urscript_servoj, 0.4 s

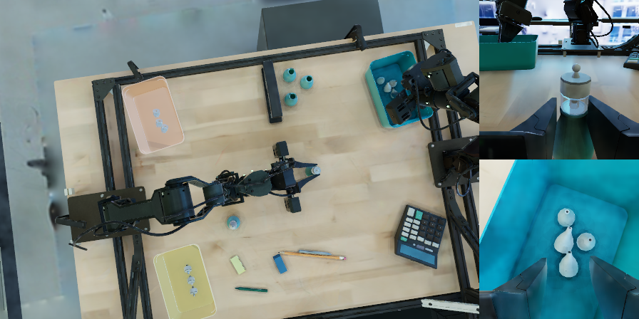R joints -58 66 27 -26 1 1, 210 -338 56, 37 20 -91, 49 -87 1, 33. L joints 5 134 49 79 0 2, 33 -65 59, 6 -99 -11, -100 -6 -2, 21. Camera 34 131 1009, 6 -1 -100, -15 -99 0
servoj([-1.0159, 1.1517, 0.4767, -0.4461, 0.0143, 0.0089]) # right
rq_move(149) # right
servoj([0.0850, 2.3359, 0.8579, 1.3762, 0.0071, 0.0284]) # left
rq_move(186) # left

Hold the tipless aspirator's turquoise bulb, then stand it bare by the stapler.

servoj([-1.0156, 0.8655, 0.3344, -0.3679, 0.0144, 0.0083]) # right
rq_move(130) # right
rq_move(236) # left
